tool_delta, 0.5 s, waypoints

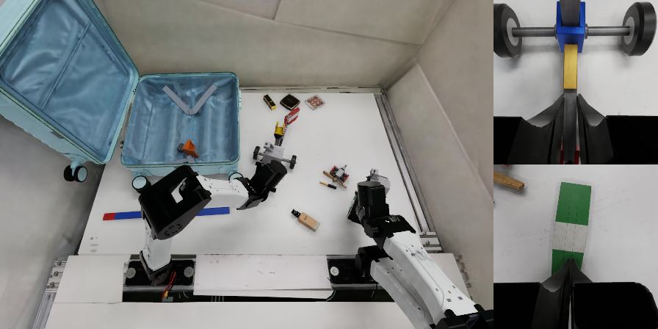R 362 828 303, 25 76 61, 93 -1 -37, 0. L 73 822 440, 27 54 79, 95 1 -33, 14. Camera 850, -1 86 51, 100 1 0

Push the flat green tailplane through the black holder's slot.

R512502480500498500500 L500500500500500500486
